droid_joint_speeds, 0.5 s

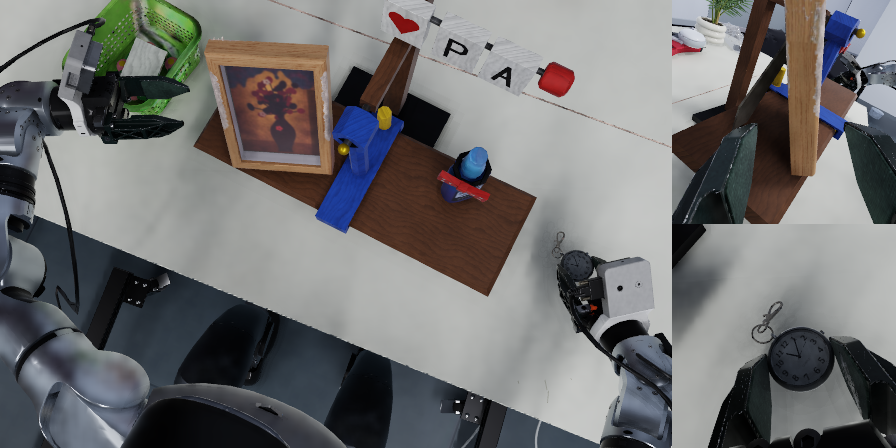R joints -34 -83 50 23 66 -4 36, 333 -278 60, 67 45 -60, 57 -82 2, 40. L joints -41 72 -31 43 -79 13 -88, 309 224 172, 39 -92 2, -85 -35 40, 49. Camera 133 -37 833, 18 7 -98, 37 -93 0

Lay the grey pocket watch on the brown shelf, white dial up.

[-0.13, -0.64, -0.15, -0.68, 0.25, 0.23, 0.34, 0.60, 0.00, 0.00, 0.00, 0.00, 0.00, 0.00, 0.00, 0.39]
